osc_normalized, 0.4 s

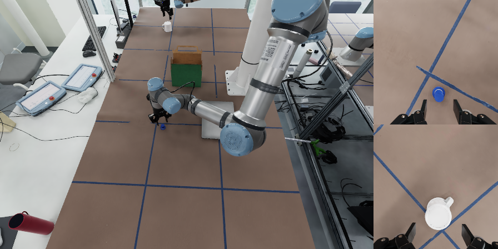R 631 -749 115, 0 1 -100, 72 -69 -1, 88. L 558 421 62, 0 0 -100, -89 -46 0, 55. Camera 378 1109 1013, 2 -58 -82, -100 -4 -1

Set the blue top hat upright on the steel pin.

[0.000, 0.000, 0.000, 0.003, 0.001, -0.004, -0.99, 0.003, -0.005, -0.099, 0.000, 0.000, 0.000, -0.25]
